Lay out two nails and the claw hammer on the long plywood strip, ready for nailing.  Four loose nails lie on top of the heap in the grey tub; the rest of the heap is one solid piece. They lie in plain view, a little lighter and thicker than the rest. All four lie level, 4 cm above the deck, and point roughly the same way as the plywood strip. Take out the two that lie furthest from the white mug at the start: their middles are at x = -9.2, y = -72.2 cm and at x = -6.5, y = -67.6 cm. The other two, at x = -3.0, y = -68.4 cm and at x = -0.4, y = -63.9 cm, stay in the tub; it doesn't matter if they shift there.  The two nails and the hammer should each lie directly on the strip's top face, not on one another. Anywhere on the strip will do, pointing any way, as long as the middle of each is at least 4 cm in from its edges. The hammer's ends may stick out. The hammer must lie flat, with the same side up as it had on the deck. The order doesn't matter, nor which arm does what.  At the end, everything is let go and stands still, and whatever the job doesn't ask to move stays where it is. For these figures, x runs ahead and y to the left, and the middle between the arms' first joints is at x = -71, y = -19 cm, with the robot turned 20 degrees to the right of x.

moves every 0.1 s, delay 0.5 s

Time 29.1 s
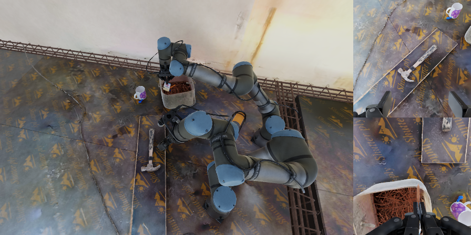C555 R484727483500600500400500492004 L491687353462587532566502575087

R463601441
R479582452500501499497
R488557466
R491547472
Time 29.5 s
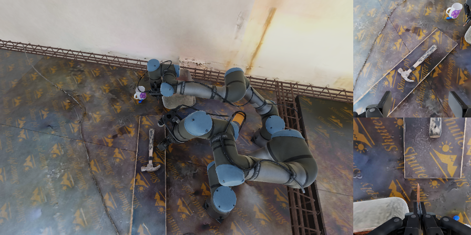C555 R467754468500600500400500493004 L491687353462587532566502575088

R498514493
R501503500
R500503500
R500502500
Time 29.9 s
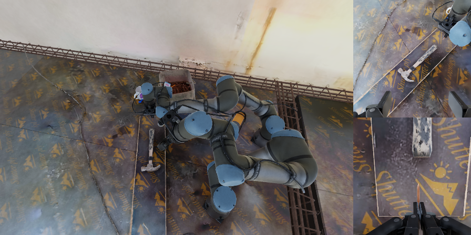C555 R456783451500600500400500494004 L491687353462587532566502575088

hold
hold
hold
hold
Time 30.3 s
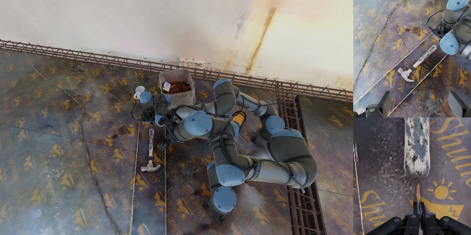C555 R453795444500600500400500494004 L491687353462587532566502575088

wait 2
R500500500500500500540
R500500500500500500540
R500499500500500500540
R500498500500500500531
R500494500500500500518
R500490500500500500506
R500491500
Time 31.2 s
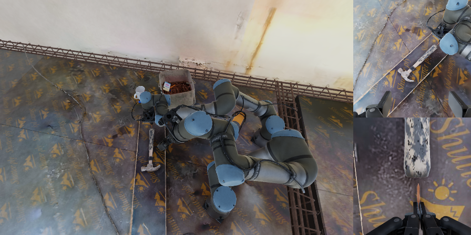C555 R453795444500600500400500494010 L491687353462587532566502575088

R500493500
R500497500
R500497500
R500498500
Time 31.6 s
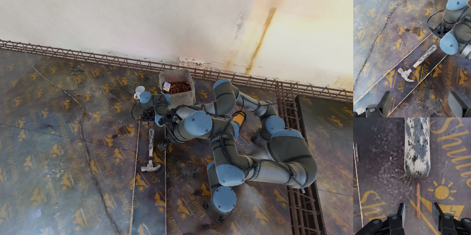C555 R453795444501600500400501494046 L491687353462587532566502575087

R500498500
hold
hold
hold
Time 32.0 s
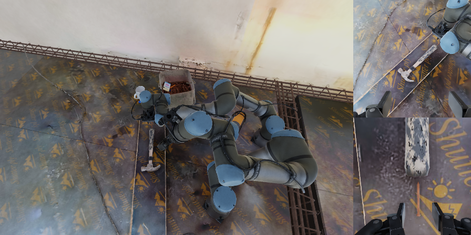C555 R453793444501600500400501494046 L491687353462587532566502575087

hold
R505482513
R523439544500496500500
R550388580500492499500
R541412563500493500500
R554407564500493499500
R563409561500493499500
R555420552500495499500
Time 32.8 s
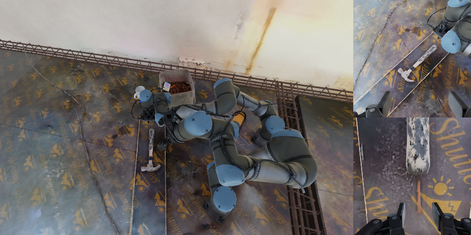C555 R455789447501600500400501494046 L491687353462587532566502575087

R534455528500497500500
R512487509
R510490508
hold
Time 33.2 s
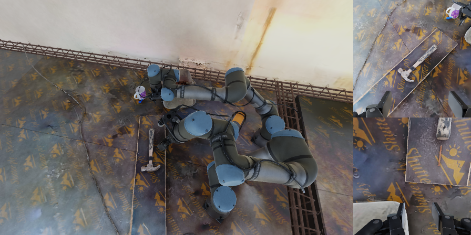C555 R473754471502600500401502484046 L491687353462587532566502575087

hold
hold
hold
R500508509
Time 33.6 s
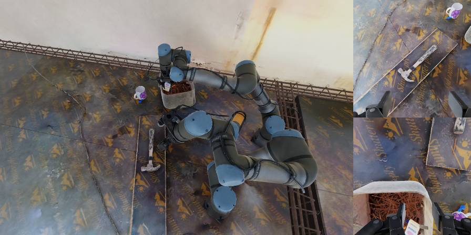C555 R485736482502600500402502480046 L491687353462587532566502575087

R502531532501498499500
R508562563501496499500
R520590589500494499500
R535605601500493499500
R527571566500495499500
R535570562500495498500
R542571562500495499500
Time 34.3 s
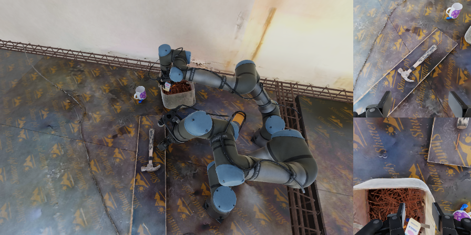C555 R486743489502600501402502479046 L491687353462587531566502575087

R555584572500495498500
R539554544500497499500
R518525519
R505508504
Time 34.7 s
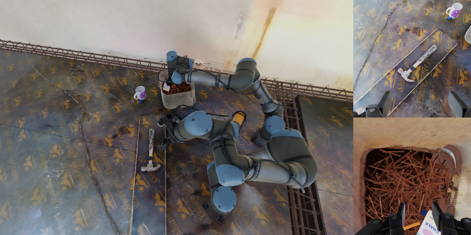C555 R496773519503600501404503472046 L491687353462587531566502575087

R500502500
hold
hold
hold
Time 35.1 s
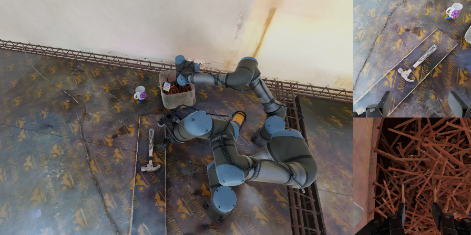C555 R511796539504600501406504467046 L491687353462587531566502575087

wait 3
R501501500
R501502500
R502502501
R501502501
R502502501
R501503500
R501503500
hold
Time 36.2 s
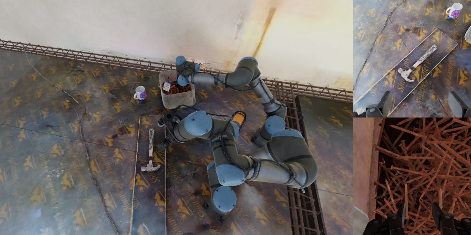C555 R512798540504600501406505467046 L491687353462587531566502575087

hold
hold
hold
hold
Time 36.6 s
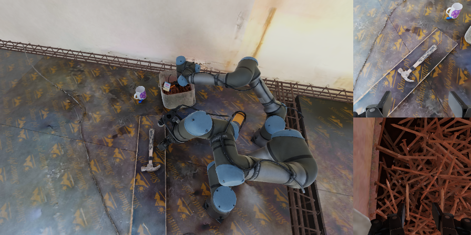C555 R512798540504600501406505467046 L491687353462587531566502575087

R500500500500500500460
R500500500500500500460
R500500500500500500460
R500500500500500500470
R500500500500500500485
R500500500500500500495
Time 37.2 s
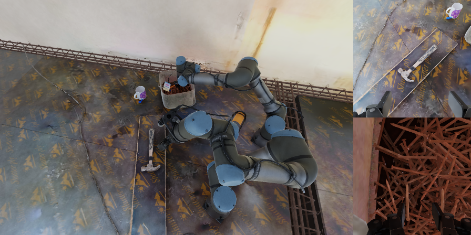C555 R512799540504600501406505467046 L491687353462587531566502575087

hold
hold
hold
hold
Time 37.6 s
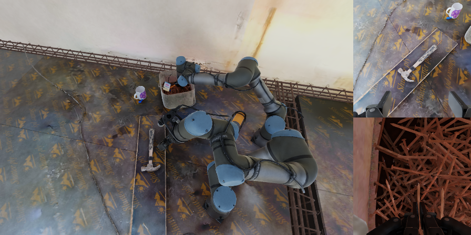C555 R512799540504600501406505467005 L491687353462587531566502575087

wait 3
R500495500
R500490500
R500491500
R499493501
R499497500
R499497500
R499497500
R499497500
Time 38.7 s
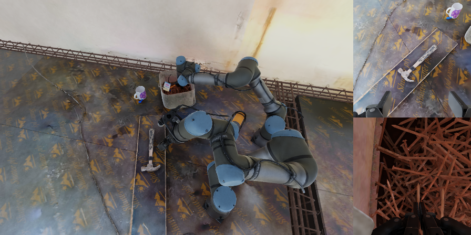C555 R512798540505600501406505467004 L491687353462587531566502575087

R499497500
R500498500
hold
hold
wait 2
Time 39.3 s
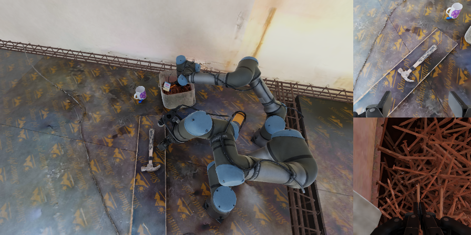C555 R512797540505600501406505467004 L491687353462587531566502575087

R493493495
R476474480500501501497
R454446456500503501497
R439422432500505501497
R436404413500506501497
R444396401500507501497
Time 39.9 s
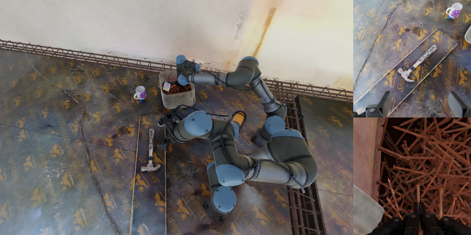C555 R512796540504600501406505467004 L491687353462587531566502575087

R458397397500507501497
R474408404500506501497
R487426421500504501497
R495452448
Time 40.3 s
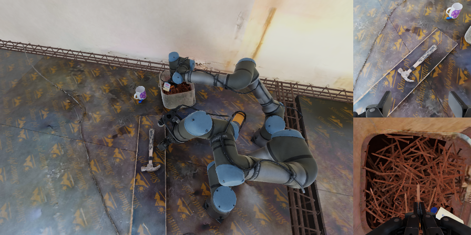C555 R496776523504600501404504471004 L491687353462587531566502575087

R499478477
R500495494
hold
hold
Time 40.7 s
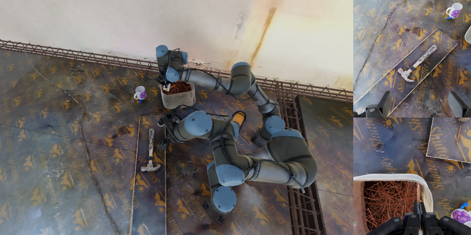C555 R481740487503600501402503479004 L491687353462587531566502575087

hold
R495509496500501500497
R483532485500503500497
R469564470500505501497
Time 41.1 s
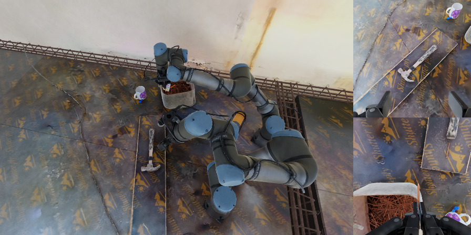C555 R480732478502600501402502480004 L491687353462587531566502575087

R462593455499506501497
R464609445499506501497
R472615441500507500497
R484608444500506500497
R494589454500506500497
R499558469500503500497
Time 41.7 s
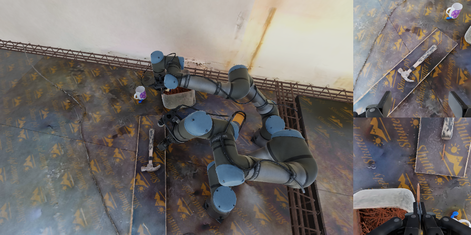C555 R473746471501600501401501484004 L491687353462587531566502575087

R500527486
R500508497
R501503500
R501502500
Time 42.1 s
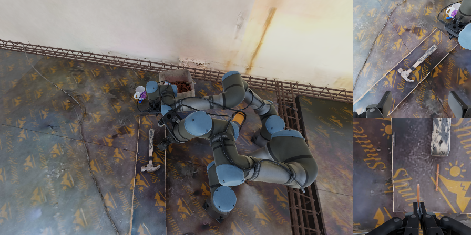C555 R464785451500600500400500492004 L491687353462587531566502575087

R500502500
hold
hold
hold
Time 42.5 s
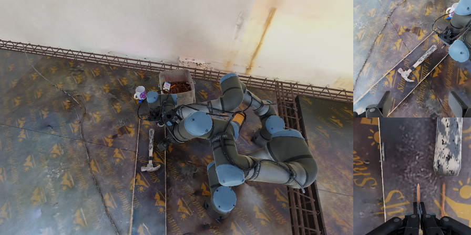C555 R464795445500600500400500494004 L491687353462587531566502575087

hold
R500500500500500500537
R500499500500500500537
R500498500500500500537
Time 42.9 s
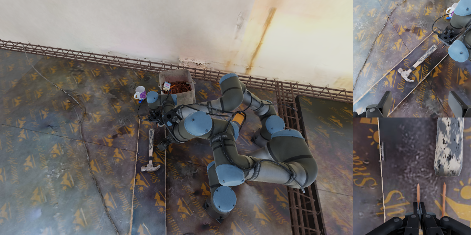C555 R464795445500600500400500494004 L491687353462587531566502575087

R500498500500500500525
R500493500500500500512
R500489500
R500490500
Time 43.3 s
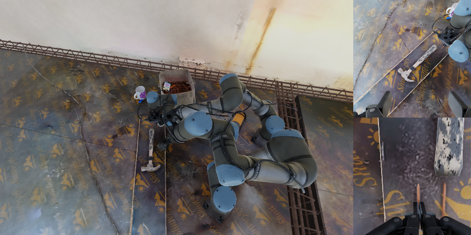C555 R464796445500600500400500494010 L491687353462587531566502575087

R499494500
R499498500
R499498500
hold
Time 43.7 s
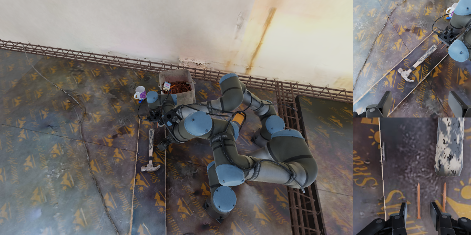C555 R464795445501600500400501494041 L491687353462587531566502575087

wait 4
R498482500
R497445500
R499412500
R502418500
R503457500
R502489500
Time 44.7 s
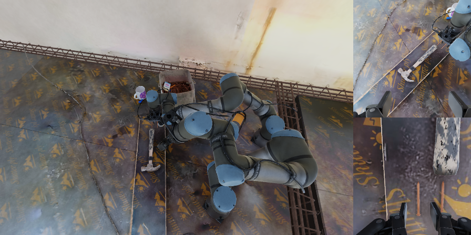C555 R464792445501600500400501494041 L491687353462587531566502575087

hold
hold
hold
hold
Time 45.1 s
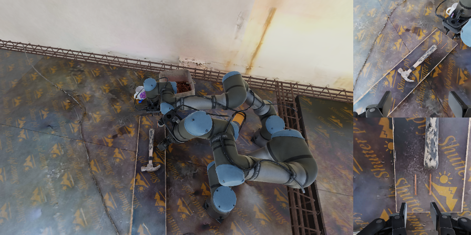C555 R463767445500600500400500494041 L491687353462587531566502575087

hold
hold
hold
hold
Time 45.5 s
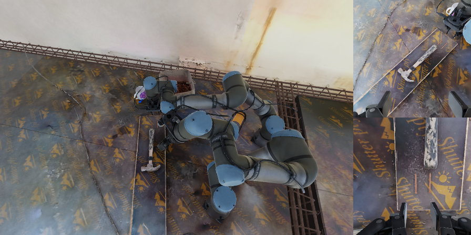C555 R464765445500600500400500494041 L491687353462587531566502575087

hold
hold
hold
hold
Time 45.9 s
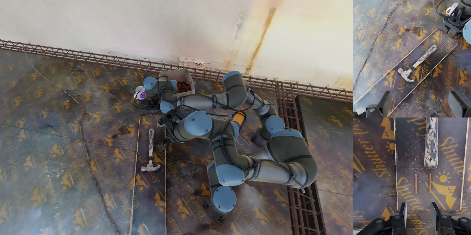C555 R464765445500600500400500494041 L491687353462587531566502575087

hold
hold
hold
hold
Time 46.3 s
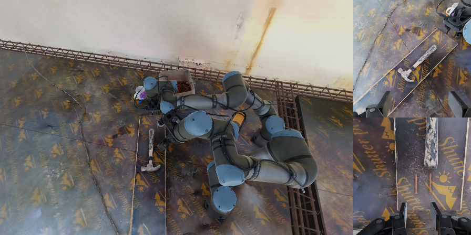C555 R464765445500600500400500494041 L491687353462587531566502575087

done
